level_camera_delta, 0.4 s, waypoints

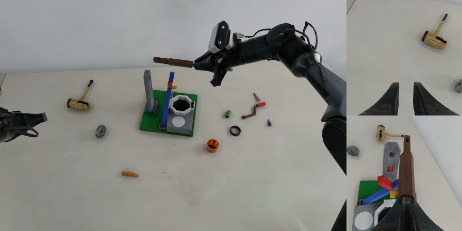R 73 459 491, -77 56 30, 26 -14 95, 10. L -382 479 307, -24 74 63, 95 3 32, 17. Camera 714, 0 83 56, 100 0 0

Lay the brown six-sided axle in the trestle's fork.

R502529496501486504490 L500500500500500500499
